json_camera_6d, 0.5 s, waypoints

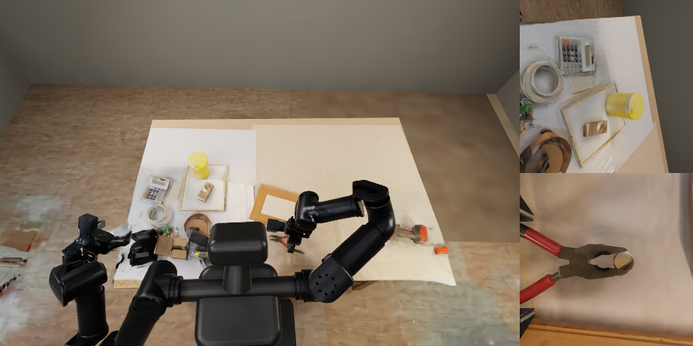R 139 308 1309, -9 50 86, 19 -84 51, 77. L -511 197 1071, 27 -34 90, 94 30 -16, 107. Camera 1308, 2 -51 -86
{"right": {"position": [0.139, 0.308, 1.309], "rotation": [-0.979, -0.205, 0.022, 0.187, -0.841, 0.508], "gripper": 0.077}, "left": {"position": [-0.511, 0.197, 1.071], "rotation": [0.218, -0.888, -0.405, 0.938, 0.305, -0.163], "gripper": 0.107}}

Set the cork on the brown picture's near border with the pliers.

{"right": {"position": [0.161, 0.235, 1.339], "rotation": [-0.998, -0.035, -0.045, 0.008, -0.865, 0.502], "gripper": 0.070}, "left": {"position": [-0.511, 0.197, 1.071], "rotation": [0.218, -0.888, -0.405, 0.938, 0.305, -0.163], "gripper": 0.107}}
